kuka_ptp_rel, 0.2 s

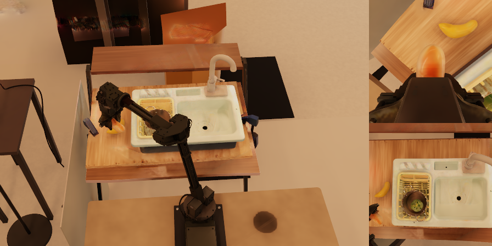R joints 46 19 -17 -1 86 -3, 272 270 118, 2 2 -100, 75 -67 0, 30. Camera -623 79 1166, 64 -3 -76, -5 -100 0

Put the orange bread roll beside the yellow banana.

PTP_REL {A1 0.94, A2 3.20, A3 5.93, A4 -0.10, A5 -8.08, A6 -3.54}
GRIP(0.0)
